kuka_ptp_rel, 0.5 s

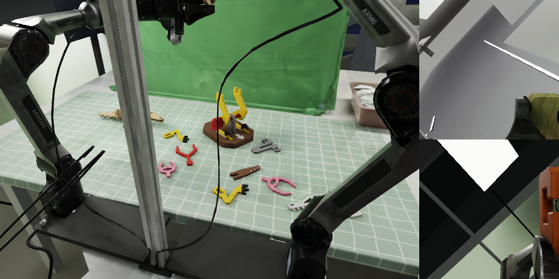R joints 64 70 -103 23 35 22, 111 30 592, 21 98 6, 74 -12 -66, 8. L joints -17 83 -83 -92 61 -49, 298 4 459, 23 -97 4, 68 19 71, 24. Camera -390 -207 531, 81 25 -54, 29 -96 0

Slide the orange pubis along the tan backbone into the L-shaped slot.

R: PTP_REL {A1 -1.10, A2 -1.10, A3 3.53, A4 3.54, A5 -1.84, A6 -3.39}
R: GRIP(0.0)
L: GRIP(0.0)
